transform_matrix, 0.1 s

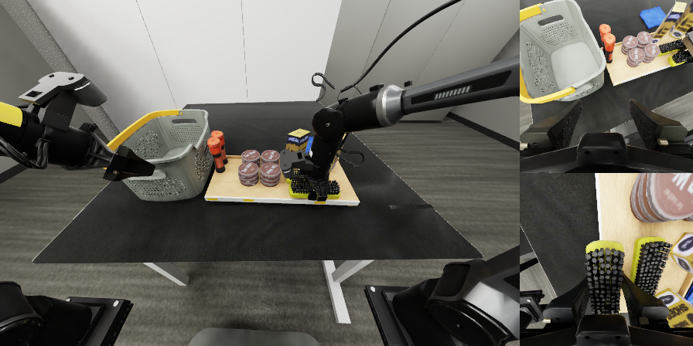R 274 -184 86, 6 -3 -100, 99 -10 6, 49. L 222 222 251, 55 -24 -80, -41 -91 0, 83. Camera -22 -24 439, 73 -2 -68, -4 -100 -1
right matrix: 0.103 0.993 0.061 0.274 0.994 -0.102 -0.028 -0.184 -0.021 0.063 -0.998 0.086; gripper: 0.049
left matrix: 0.731 -0.408 0.546 0.222 -0.327 -0.913 -0.245 0.222 0.599 0.001 -0.801 0.251; gripper: 0.083

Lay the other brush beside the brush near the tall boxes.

right matrix: 0.092 0.992 0.088 0.290 0.996 -0.090 -0.018 -0.183 -0.010 0.089 -0.996 0.071; gripper: 0.010
left matrix: 0.731 -0.408 0.547 0.222 -0.327 -0.913 -0.245 0.222 0.599 0.001 -0.801 0.251; gripper: 0.084
